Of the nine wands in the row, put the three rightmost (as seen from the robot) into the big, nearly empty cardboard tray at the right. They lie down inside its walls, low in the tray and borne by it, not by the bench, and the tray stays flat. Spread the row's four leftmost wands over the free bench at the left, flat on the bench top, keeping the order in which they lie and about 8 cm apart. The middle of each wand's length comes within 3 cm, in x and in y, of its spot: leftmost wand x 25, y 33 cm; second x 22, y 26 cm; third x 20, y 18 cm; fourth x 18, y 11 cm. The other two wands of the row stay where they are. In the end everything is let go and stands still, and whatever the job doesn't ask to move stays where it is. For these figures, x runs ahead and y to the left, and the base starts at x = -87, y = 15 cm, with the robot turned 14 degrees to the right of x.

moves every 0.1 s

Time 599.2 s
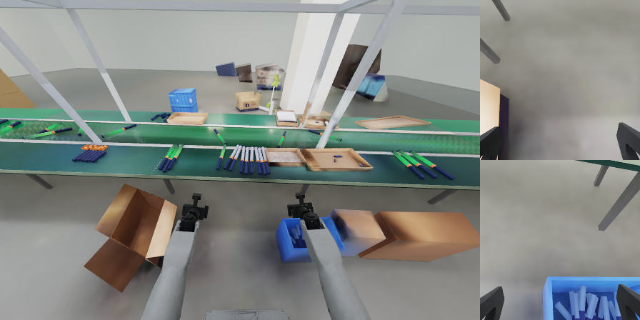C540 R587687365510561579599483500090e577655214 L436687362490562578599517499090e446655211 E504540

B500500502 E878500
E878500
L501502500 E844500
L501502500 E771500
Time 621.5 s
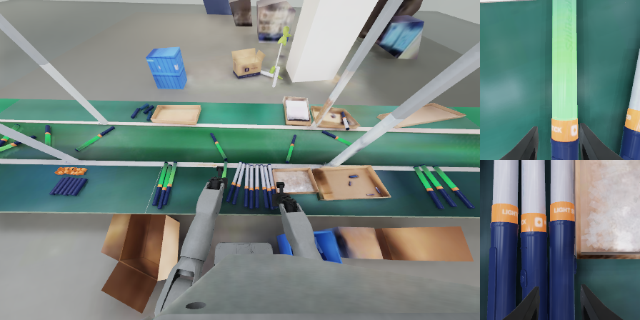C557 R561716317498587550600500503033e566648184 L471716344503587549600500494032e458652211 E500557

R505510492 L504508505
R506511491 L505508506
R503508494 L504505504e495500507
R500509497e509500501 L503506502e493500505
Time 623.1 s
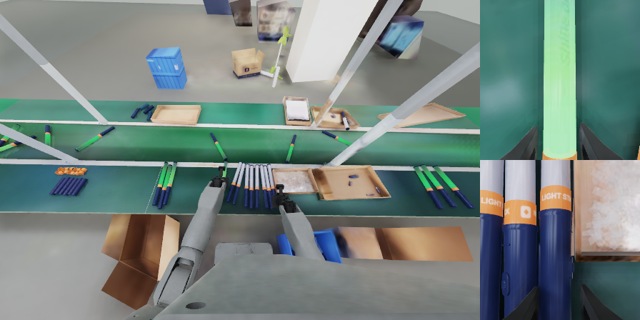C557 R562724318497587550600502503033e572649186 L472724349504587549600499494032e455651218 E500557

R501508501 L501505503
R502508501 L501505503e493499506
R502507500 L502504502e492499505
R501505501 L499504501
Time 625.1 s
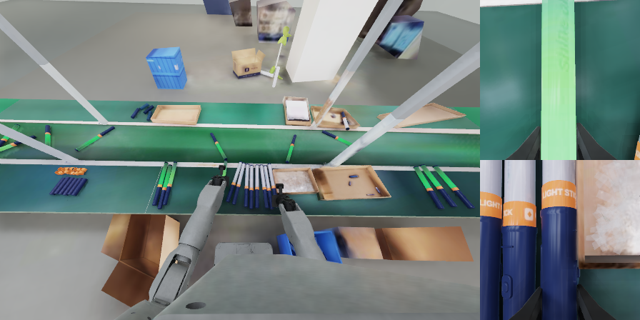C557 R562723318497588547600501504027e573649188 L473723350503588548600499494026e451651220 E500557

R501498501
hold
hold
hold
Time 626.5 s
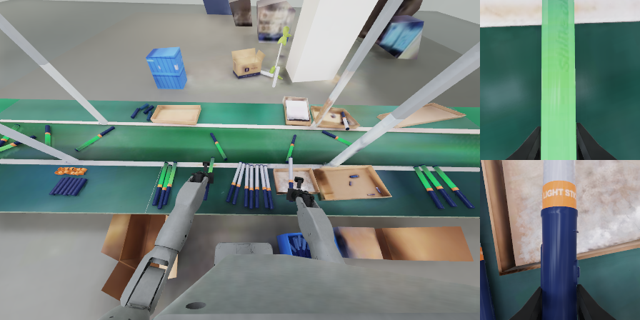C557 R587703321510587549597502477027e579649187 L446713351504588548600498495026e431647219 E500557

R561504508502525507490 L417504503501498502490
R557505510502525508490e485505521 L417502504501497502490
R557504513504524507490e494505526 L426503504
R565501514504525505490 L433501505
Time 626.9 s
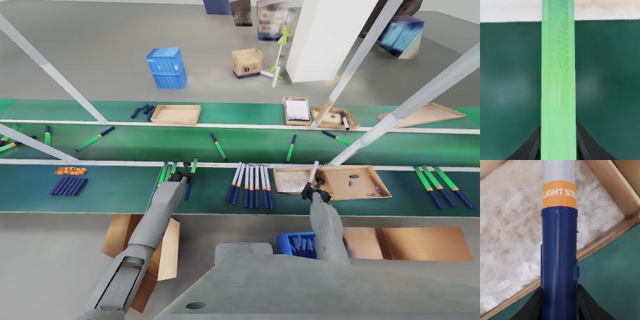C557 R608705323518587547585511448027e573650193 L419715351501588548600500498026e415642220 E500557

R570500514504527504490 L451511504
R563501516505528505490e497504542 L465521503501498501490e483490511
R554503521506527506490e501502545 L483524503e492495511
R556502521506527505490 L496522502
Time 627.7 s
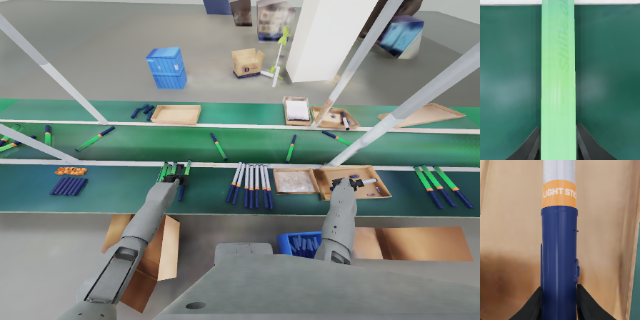C557 R664706330547583529520522404027e573650229 L404725352500588548600500499026e409638225 E500557

R517529513497511501490e503490542 L500501501502500500514
R508541507494507500490e503490536 L500501502502500500510
R497539507495503501490 L501502500500500500508e494497501
R492531509496500502490 L500502499e493496502
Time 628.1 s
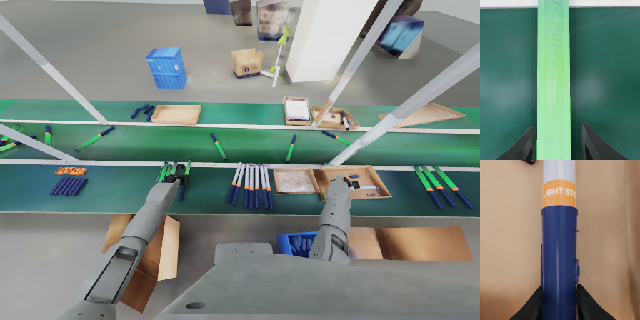C557 R669721332550585516506515401027e575646242 L406725353501587548600500499035e408637225 E500557

R495518506 L499487500
R500508505 L495471501
R501500505e495498508 L509464499500501500500
R499500505e493498507 L522466495499503500500
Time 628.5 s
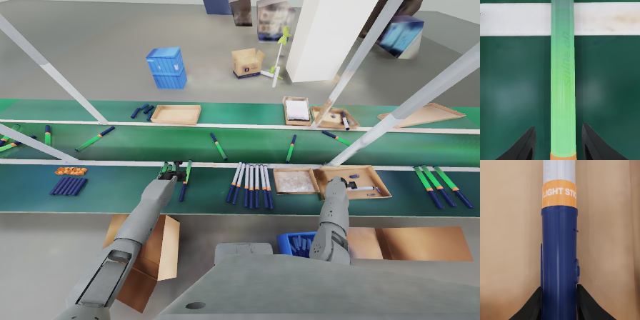C557 R669724332551585514506513401027e576646244 L404715355500586551600501499035e405636223 E500557

R495501506501499501514 L547483489498505499500
R491502508501498501510 L568499486498506499500e509506491
R492503506501498501508 L581508485498507499500e515510494
R494503504 L586506485498508498500
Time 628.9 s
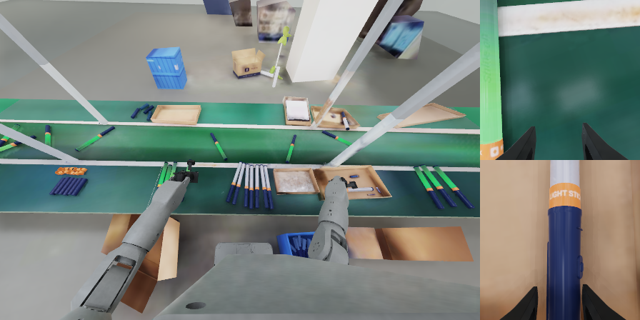C557 R670723333551585515506513401035e575645246 L429711351504586550600501491035e409639220 E500557

R495491503503498501500 L579502488498507499500
R497477502505497501500e485503494 L578501489498507499500
R493464501507494501500e479506486 L580502488498507499500
R488460497508492501500 L581501490499507499500e523509508
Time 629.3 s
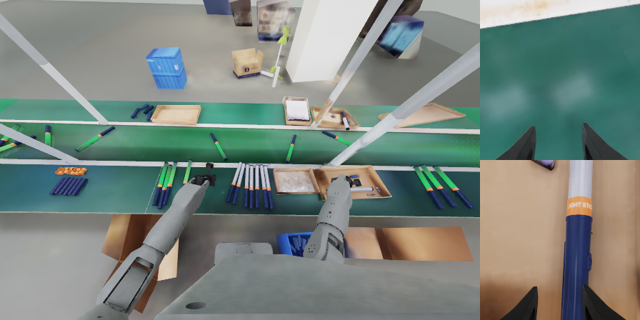C557 R668712335549584524512521403035e570647242 L458712347508587549599501483035e420644220 E500557

R469475494504485501500 L579499491499507499500e520507512
R453492489499479500500 L574497493499507499500
R438505487496474500500 L556498497500505501500
R433509483495472499500 L552503496500505500500
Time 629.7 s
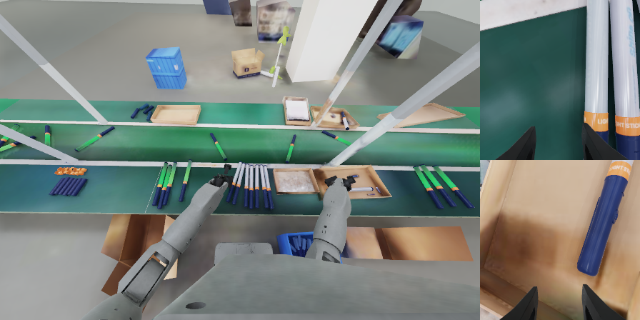C557 R649706334539583539541523411035e565650226 L484711346513586549597500475035e429646223 E500557

R436507481494472498500e511507434 L536511494499504500500e507501512
R437505481495471497500e524504433 L517518494e498498512
R438503482495469496500e533500437 L501512499
R438503480495468495500e537497442 L490504503
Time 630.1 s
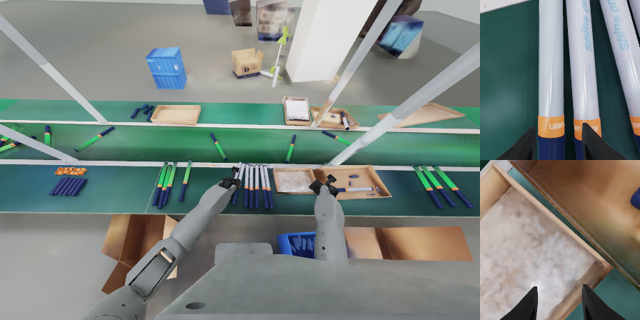C557 R622707331524585548573517433035e569651205 L493715343514587547596499472035e431647226 E500557

R436505480495471495500 L496501501
R436504482496474496500 L500501498e488495509
R437502485496478496500 L501501498e486494510
R435500488497479495500e527494481 L498501500
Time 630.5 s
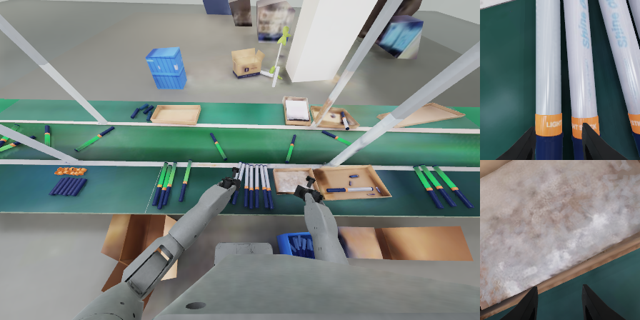C557 R594708325511586549592510462035e578649191 L493716343515587547596499472035e428646228 E500557

R435501489498479495500e530494487 L494500503
R437501488498479495500 L502501499
R444501488499481494500 L504503496e488494509
R443501490499481495500e522497504 L503502497e486493511
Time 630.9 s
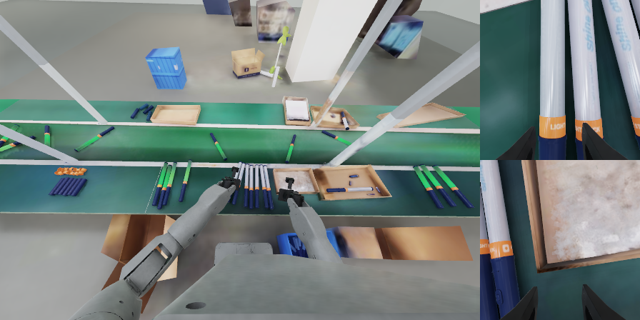C557 R571708322504587550599503486035e585648189 L493716343514587547596499472035e427645229 E500557

R451509492499484497500e523497510 L496499502
R469516497500489497500 L493497506
R495518504501496497500
R500520502 L505503495e490495509
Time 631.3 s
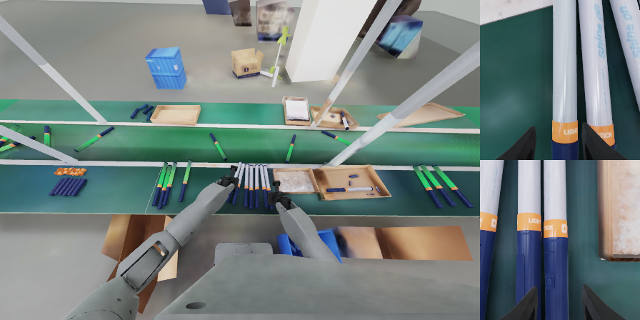C557 R555714319498587549600501503035e591647192 L491715344513587548596501473035e424643231 E500557

R501512500e512499507 L504502496e490495509
R501505499e511498505
R504500501 L493497507
R505499503
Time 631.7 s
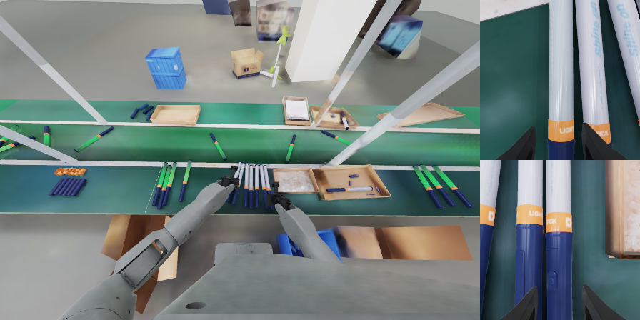C557 R554717318497587548600501504035e593647193 L491715345513587548596500473035e422642233 E500557

R501500502 L504502496
L503503496
L501502498
hold
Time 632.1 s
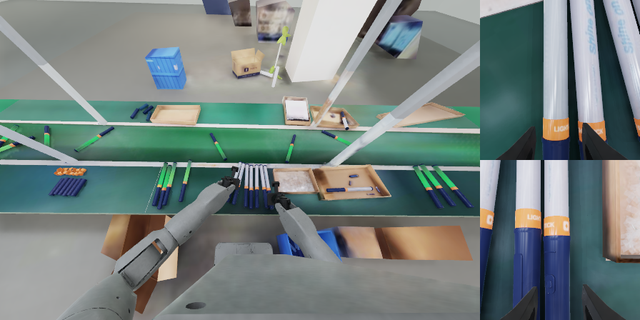C557 R554716319498587549600501504035e593647193 L492715344514587547596500472035e422642233 E500557

hold
hold
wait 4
R500503500 L500503502
R501506501499499499500 L499506505499500500500
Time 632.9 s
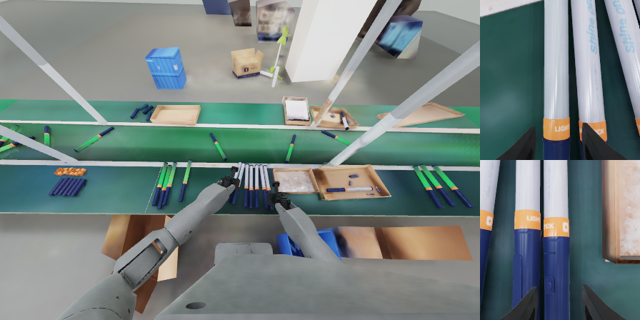C557 R554717319498587549600501503035e594647194 L492716344514587547596500472035e422642234 E500557

R501508501 L498508507
R501508502e514498510 L498508508499499499500
R501506501e517497510 L501505506e496496512
R504507502 L503506503e496496511
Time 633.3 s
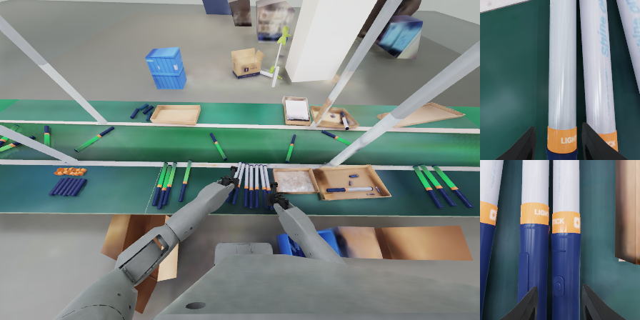C557 R553720319497588548600501505035e597647197 L492719345515588546596498473035e422642236 E500557

R507508504 L501507503
R503507501 L495504506
R501506501e509498506 L497505504
R500506501e510498508 L501506503
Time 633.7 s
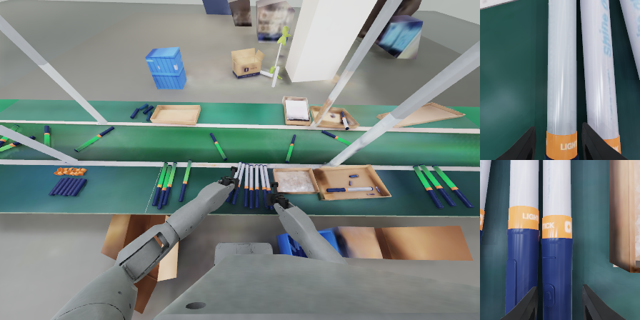C557 R554722320498587548600500504035e598646199 L491721346514588546596499473035e422641238 E500557

R502506503 L501505504e499497509
R504506504 L502505503e498497509
R501505503 L502503505
R500504504e507499508 L499502507
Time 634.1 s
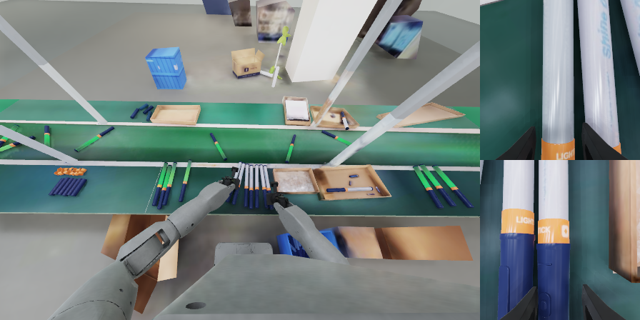C557 R554723321498587548600500504035e600646201 L492723347514588546596499473035e422640241 E500557

R500504503e508498509 L500503506
R502504504 L502504504
R502505503 L502504504
R501505503 L503504504
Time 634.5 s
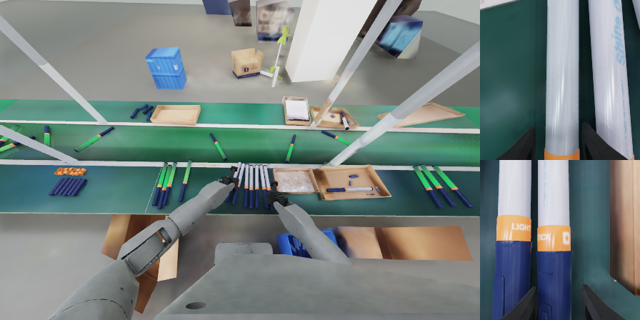C557 R555725323499587548600499504035e602646204 L491725349514588546596499474035e423640242 E500557

R500505502 L503504503e501498507
R499505502e506499508 L503504504e500498508
R499504502e507498508 L502502504
R500503502 L500502504
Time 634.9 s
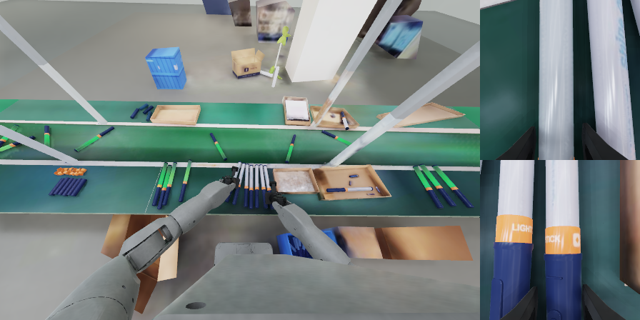C557 R553726323498588548600500505035e603646206 L492726350514588546596499473035e423640244 E500557

R503502502500499500476 L500502502500500500475
R502502500500499500476 L501501501500500500475
R502501500500500500485 L501500501500500500485
R501501500500500500485 L501500501500500500485
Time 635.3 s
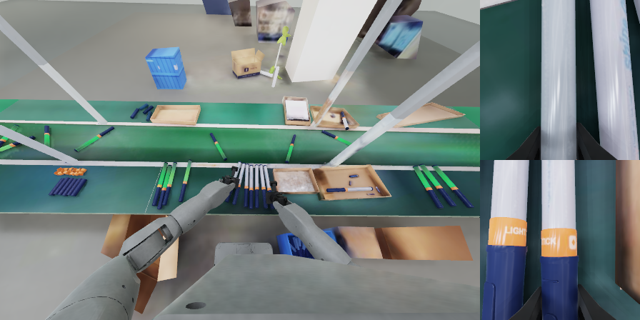C557 R555727324498588548600500505027e603645206 L492726350514588546596499473026e423639244 E500557

R499501499500500500485 L501500501500500500485
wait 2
R500497500 L502497500
R500494500 L501493500
R499491499 L501490500
R500489500 L501488500
R501493500e509497502 L500493498
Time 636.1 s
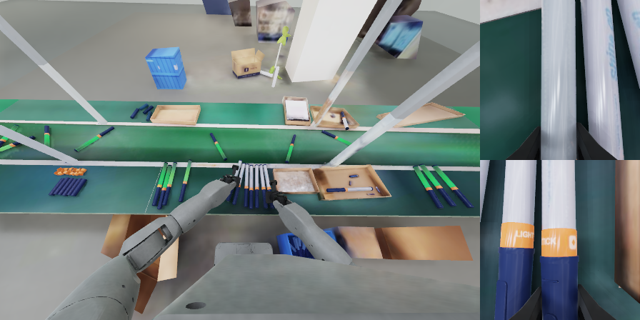C557 R554724324497587548600500505027e604645206 L494723351514587547596498473026e423639244 E500557

R502498499e508497503 L497498498
R503499500 L496501497e494497502
R503498503 L497501497e495498502
R501498503
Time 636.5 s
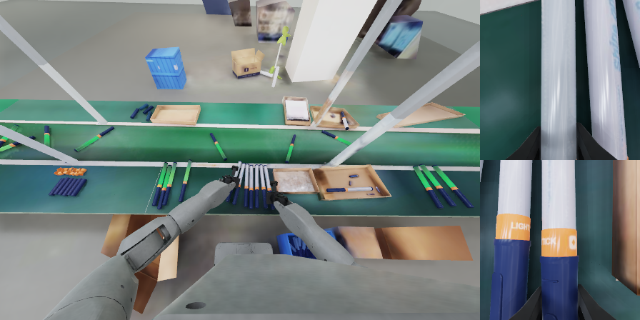C557 R554724323498588547600500505027e606645206 L492723350514588546596499474026e422639244 E500557

R500498502 L500498502
R499498502
R500499502
hold
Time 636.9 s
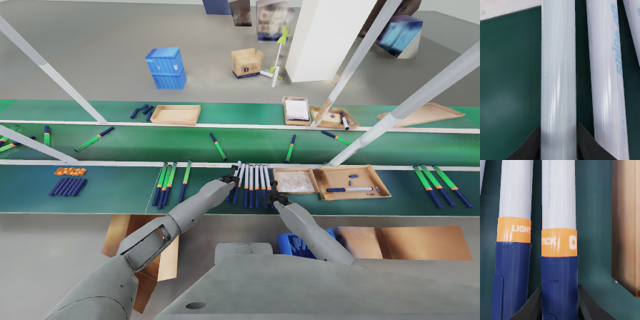C557 R554724323498588548600500505027e606645207 L492723350514587547596499474026e422639244 E500557

hold
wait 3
R500488500 L498489500
R500475500 L496477500
R502460500 L479475501501498500490
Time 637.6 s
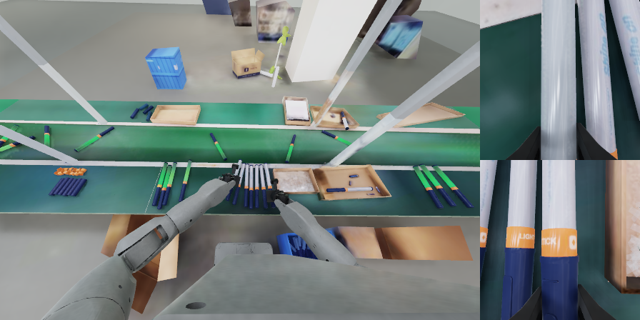C557 R554716324498587549600500505027e606644206 L493717350515587547596498473026e419638244 E500557

R504454498500501501490 L460482501501496500490
R523466500500508502490 L437495499500493501490
R538482500500513503490e510495488 L425506495499492502490
R556498500499519503490e509495486 L421509494499492502490
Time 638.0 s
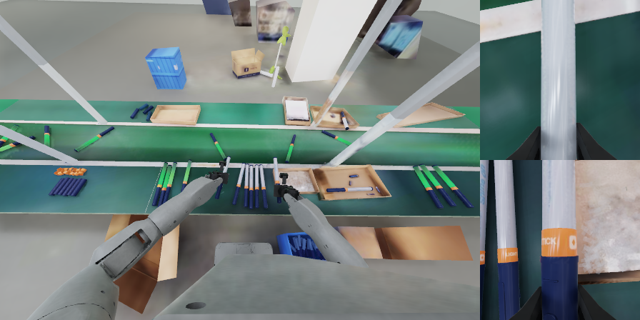C557 R563704327501587550600503494027e608643203 L474712352511587548598499479026e409634240 E500557

R566504500499521503490 L423507497500492501490
R571505503501523503490 L424504500501491500490
R568507502501523504490 L424504500501491500490
R563508501501523505490 L427504500501491501490
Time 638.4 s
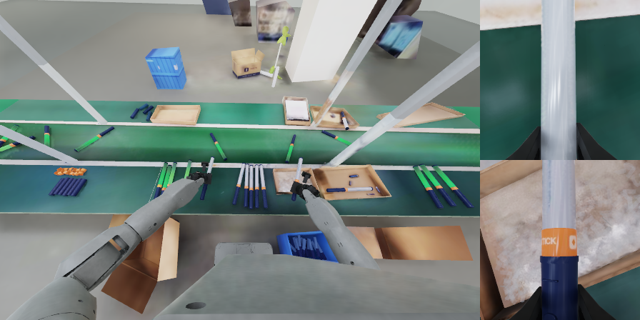C557 R595703330514586549591509460027e609643199 L443714351506587548600499490026e396627234 E500557

R564508501501523505490e478509495 L430505500501492501490
R565507505501523504490e474511503 L448515499501494500490
R562507508502523504490 L463526498500495500490
R557507516502522504490 L482527499
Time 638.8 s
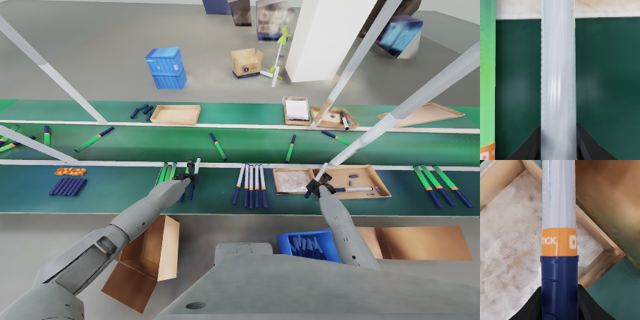C557 R622706332525586545573514433027e602645201 L423719351501588548600500498026e391624233 E500557

R560504522503522504490 L498524499
R563499530504521503490e480508546 L505516500e511510499
R561499535505520502490e480505554 L502508504e509508499
R553501537505520503490 L499503503
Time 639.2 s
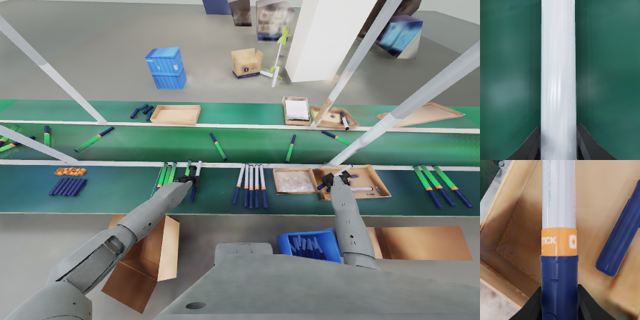C557 R650706341537584539548519414027e598647218 L425725351502588548600499498026e395627233 E500557

R544503538504518504490 L499502501
R542508532503515502490 L496502500501500501514
R539513527501512500490e499489551 L496502500501500501510
R524527515498505499490e497491539 L497502500501499500508
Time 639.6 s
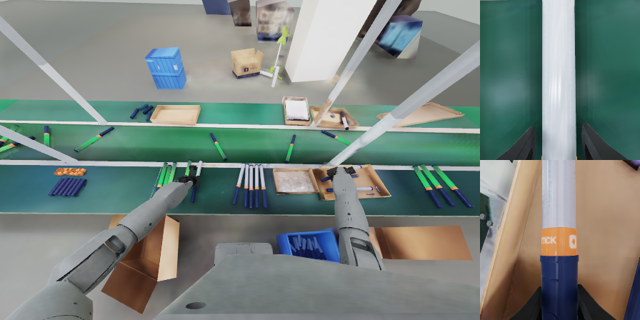C557 R666710352543584534531522407027e597644237 L425725351502588548600499498035e395627233 E500557

R508539507496501499490 L497501501
R494538503496498500490 L498490500
R494533497496499500490 L499477500
R501516499 L506467499
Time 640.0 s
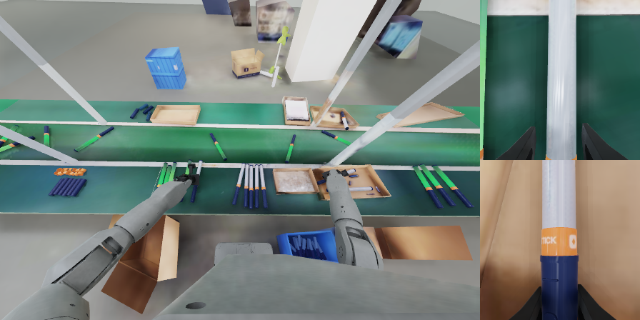C557 R664725352543585530531517407027e597642244 L424719352501586550600499499035e393626232 E500557

R503506502 L513465496499502501500
R502500503 L537479491499504500500
R502500501 L555492488499506499500
R501501500499500500514 L571503484498507499500
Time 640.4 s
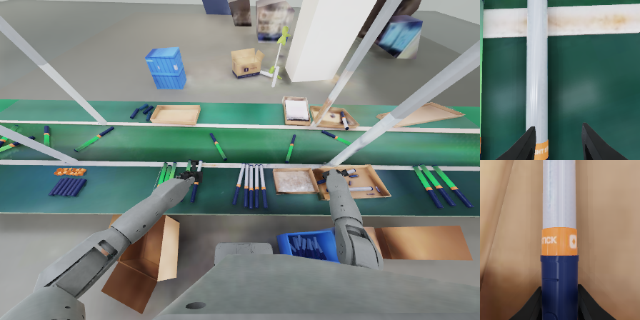C557 R665725353543585530531518407027e597641246 L436710351501586551600501496035e393626231 E500557

R501501500499500500510e496501503 L579506483498507499500
R501500500500500500508 L578503486498507499500
L575500489499507499500
R496490500501499501500 L573500490499507499500
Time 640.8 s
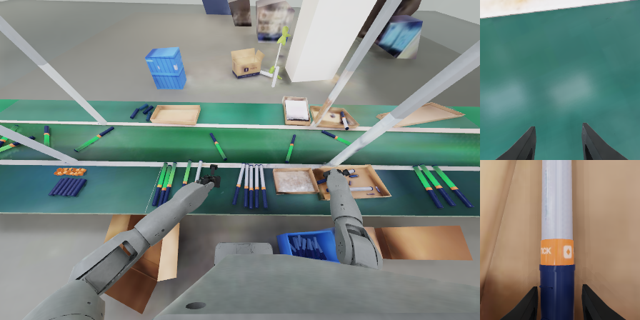C557 R667723354544584531531518407035e596641245 L464712345506587549599500487035e403633232 E500557

R497476500503500501500 L573498492500506499500
R493463497504499501500 L572497493500506499500
R489460494504497502500 L569497492500506499500
R467476487501489501500e479515467 L557501493499505500500
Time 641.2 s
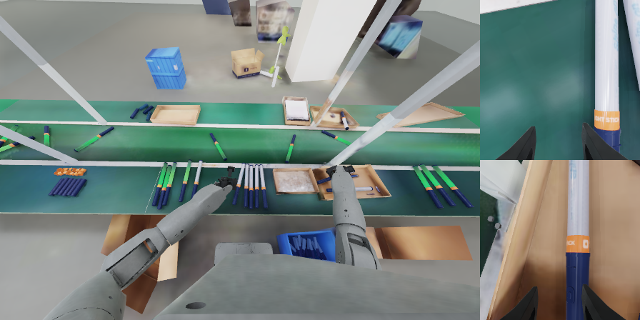C557 R663708354541583538535524409035e594644237 L490712342511587549598499480035e416639234 E500557

R449492481498482500500e475516461 L545504495499504500500
R431506476496477499500 L527510497499503500500
R423511474495474499500 L513514498
R430507472495475498500 L502511500
